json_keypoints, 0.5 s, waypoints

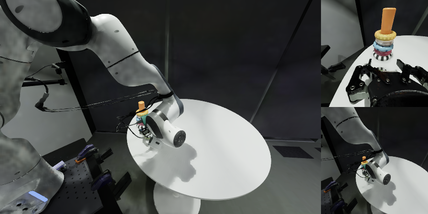R 515 -16 55, 20 88 -42, 98 -22 0, 88. Camera 187 -487 513, 60 63 -49, 72 -70 -2
{"arm": {"points": [491.5, -122.0, 106.3, 462.5, -4.2, 55.4, 567.5, -27.5, 55.4]}}

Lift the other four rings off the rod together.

{"arm": {"points": [502.5, -104.3, 110.9, 474.1, 13.6, 60.4, 578.8, -10.1, 60.1]}}
